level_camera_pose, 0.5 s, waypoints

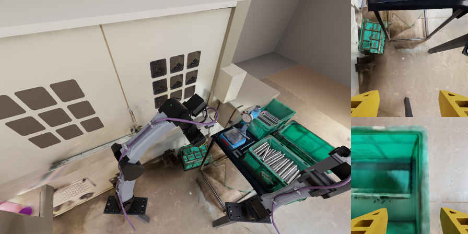R 842 664 306, 47 82 31, 53 2 -85, 49. L 104 543 355, 45 89 10, 40 -10 -91, 54. Camera 858, 1 75 66, 100 -1 0
R711666326547582531553502415049 L526636339545589510540490409054

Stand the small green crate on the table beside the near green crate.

R708671321543588520550495413050 L526636339545589510540490409055
